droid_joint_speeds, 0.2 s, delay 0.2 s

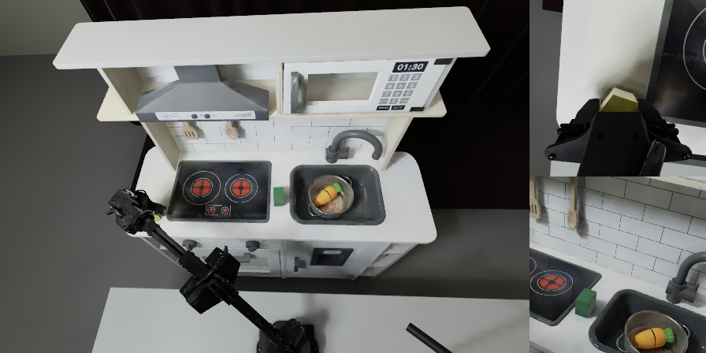R joints 52 36 -37 -11 81 47, 308 340 85, 25 2 -97, 9 -100 0, 38. Camera 0 0 775, 50 5 -86, -1 -100 -7

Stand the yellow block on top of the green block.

[0.02, -0.09, -0.43, 0.00, 0.50, -0.08, 1.00]
